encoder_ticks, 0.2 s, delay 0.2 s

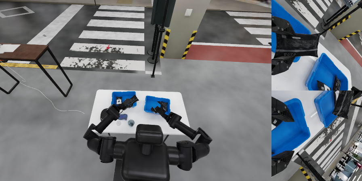R joints -33 -55 56 -116 -33 32 -12, 567 -138 167, 80 35 -48, 58 -64 50, 85. L joints -23 44 -29 -116 14 51 -18, 571 155 172, 72 -36 -60, -65 -65 -39, 56. Camera -122 71 1285, 62 2 -79, 8 -100 3
1671,1417,2683,733,1678,2413,1907,85,1784,2551,1722,723,2204,2633,1846,56

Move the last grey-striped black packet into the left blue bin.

1724,1559,2547,831,1492,2521,1634,85,1793,2344,1884,777,2234,2857,1997,16
